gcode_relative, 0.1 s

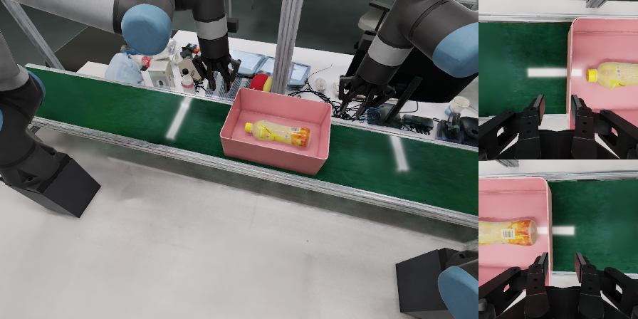R 323 -270 398, 0 6 -100, -1 -100 -6, 34. L 323 109 397, 0 -6 -100, 0 -100 6, 34. Camera -215 -97 844, 55 15 -82, 26 -97 0

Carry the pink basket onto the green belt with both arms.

T1 G91 G1 X0.1 Y0.3 Z0.3 A0.0 B0.0 C0.0 S34.5
T2 G91 G1 X-0.1 Y0.1 Z0.5 A0.0 B0.0 C0.0 S34.4
